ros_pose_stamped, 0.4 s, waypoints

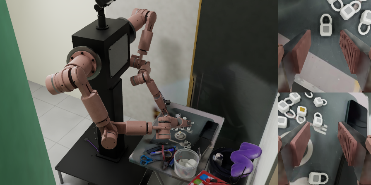R 483 28 86, 19 73 -65, 90 13 41, 35. L 356 111 49, 38 19 -91, 44 -90 0, 37. Base. Camera 687 -1160 1124, -32 76 -57, 92 38 0
right_pose: {position: {x: 0.4831, y: 0.0278, z: 0.0864}, orientation: {x: -0.534, y: -0.736, z: -0.388, w: 0.154}}
right_gripper: {position: 0.0351}
left_pose: {position: {x: 0.3557, y: 0.1106, z: 0.0492}, orientation: {x: -0.951, y: -0.222, z: -0.210, w: 0.050}}
left_gripper: {position: 0.0368}
base: {forward: 0.0000, left: 0.0000, turn_left: 0.000}

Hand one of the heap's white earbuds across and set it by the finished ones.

right_pose: {position: {x: 0.4830, y: 0.0278, z: 0.0865}, orientation: {x: -0.534, y: -0.735, z: -0.388, w: 0.154}}
right_gripper: {position: 0.0359}
left_pose: {position: {x: 0.3670, y: 0.1154, z: 0.0227}, orientation: {x: -0.951, y: -0.222, z: -0.210, w: 0.051}}
left_gripper: {position: 0.0360}
base: {forward: -0.0001, left: 0.0002, turn_left: 0.000}
